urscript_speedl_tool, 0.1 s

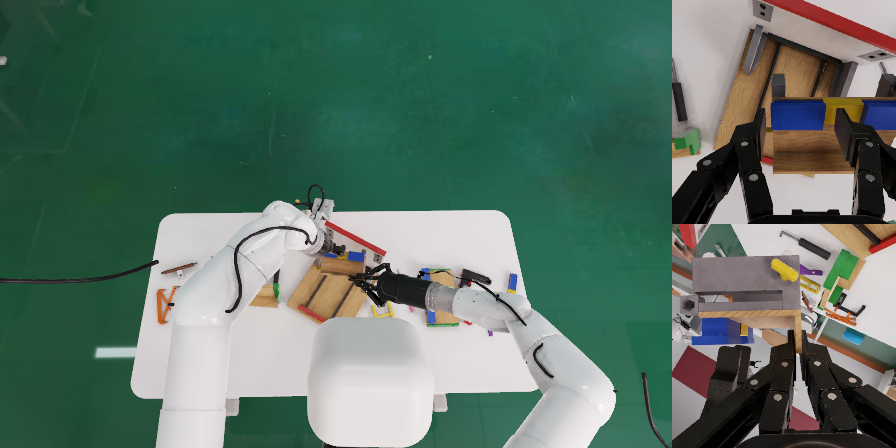R 63 1156 457, -76 51 39, -12 49 -86, 4. L -3 1127 522, 19 93 30, 97 -13 -20, 54. Camera 1393, 1 88 47, 100 -1 0

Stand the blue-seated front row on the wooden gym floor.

speedl(in_tool([0.000, 0.000, 0.000, 0.00, 0.00, 0.00]), a=5) # right
rq_move(255) # right
speedl(in_tool([0.000, -0.004, 0.023, 0.00, 0.00, 0.00]), a=5) # left
rq_move(123) # left
